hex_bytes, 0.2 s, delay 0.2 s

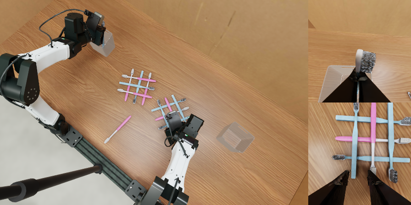R 97 898 112, -16 92 36, 92 0 40, 31. L -233 795 569, 45 55 70, 84 1 -55, 4. Camera 946, 1 97 26, 100 -1 0

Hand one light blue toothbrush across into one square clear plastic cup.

7FC7FD7FF800800800AC17F6801809800800800FFF
